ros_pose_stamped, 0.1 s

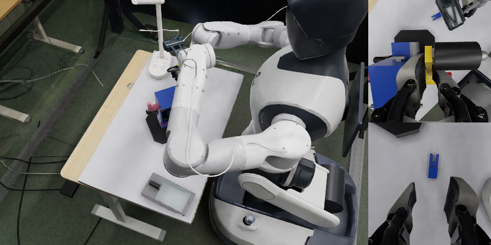R 458 -154 92, 27 46 -85, 94 -30 13, 39. L 409 -11 316, 37 -38 -85, -72 -69 -1, 7. Camera 110 743 1244, 19 -51 -84, -94 -35 0
right_pose: {position: {x: 0.4580, y: -0.1537, z: 0.0918}, orientation: {x: -0.766, y: -0.581, z: -0.253, w: 0.105}}
right_gripper: {position: 0.0390}
left_pose: {position: {x: 0.4090, y: -0.0109, z: 0.3161}, orientation: {x: 0.883, y: -0.380, z: 0.255, w: 0.105}}
left_gripper: {position: 0.0069}

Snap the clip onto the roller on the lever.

right_pose: {position: {x: 0.4639, y: -0.1566, z: 0.0789}, orientation: {x: -0.791, y: -0.567, z: -0.208, w: 0.099}}
right_gripper: {position: 0.0401}
left_gripper: {position: 0.0000}
